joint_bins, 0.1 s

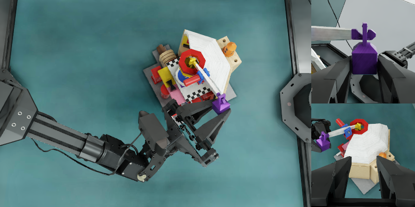R joints -14 -61 25 2 65 -1, 39 -278 409, 16 84 -52, 98 -21 -4, 30. L joints -20 34 -2 -61 -73 26, -51 -133 236, 59 -78 21, -78 -48 40, 25. Camera -158 14 784, 21 -3 -98, 0 -100 3

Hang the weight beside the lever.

127 128 128 129 128 127 108 128 130 128 131 126 128 0
